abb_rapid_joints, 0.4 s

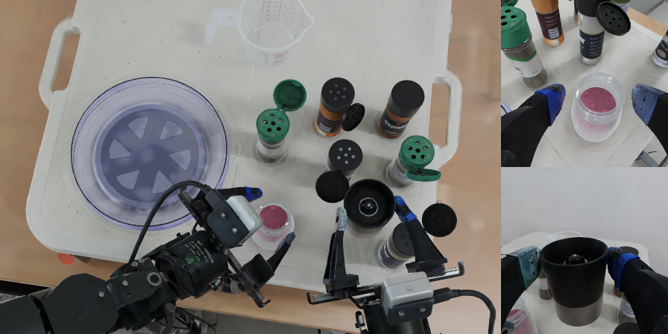R joints -22 21 -11 78 10 9 51, 257 -140 182, 93 33 16, 34 -94 -1, 54. L joints -8 -22 62 73 -24 8 -8, 257 -40 81, 65 -64 -41, -70 -71 0, 59. Camera 58 -42 911, 29 5 -96, 16 -99 0
T_ROB_R: MoveAbsJ [-22.5,21.1,-11.3,77.7,10.3,9.1,50.6], vmax, fine, tool0;
T_ROB_R: g_MoveTo 53.7;
T_ROB_L: MoveAbsJ [-8.5,-22.1,62.1,73.4,-24.4,8.2,-8.4], vmax, fine, tool0;
T_ROB_L: g_MoveTo 59.3;

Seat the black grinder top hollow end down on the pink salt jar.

T_ROB_R: MoveAbsJ [-21.6,20.8,-14.3,79.3,8.6,10.5,49.2], vmax, fine, tool0;
T_ROB_R: g_MoveTo 12.8;
T_ROB_L: MoveAbsJ [-4.8,-27.8,61.8,80.9,-24.4,9.5,-8.7], vmax, fine, tool0;
T_ROB_L: g_MoveTo 59.9;
